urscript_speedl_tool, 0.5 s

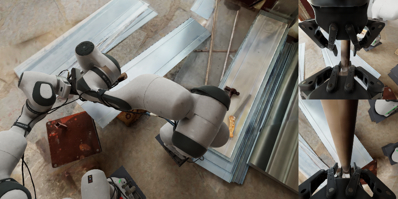R -256 886 376, -7 100 -1, 21 1 -98, 60. L -287 916 370, 70 70 14, 20 0 -98, 31. Camera 1343, 0 94 33, 100 0 0

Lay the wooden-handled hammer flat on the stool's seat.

speedl(in_tool([0.110, -0.039, -0.171, -0.01, 0.24, 0.10]), a=5) # right
rq_move(82) # right
speedl(in_tool([-0.083, 0.034, -0.083, 0.02, -0.05, -0.02]), a=5) # left
rq_move(255) # left
